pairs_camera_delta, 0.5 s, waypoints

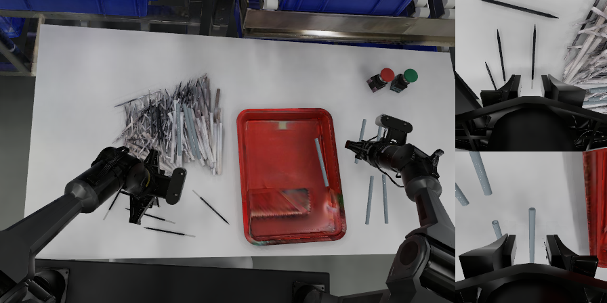R 366 0 899, -3 -11 99, -95 -31 -6, 38. L -171 96 796, 8 31 95, 22 -93 28, 30. Camera 863, 14 -22 -97

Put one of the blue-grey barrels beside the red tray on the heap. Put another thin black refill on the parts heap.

R: position x=+2 y=-5 z=+19 rotation rx=+0.4 ry=-0.1 rz=+0.5 grip=+1 | L: position x=-2 y=+4 z=+21 rotation rx=+1.2 ry=-0.5 rz=+0.7 grip=+1
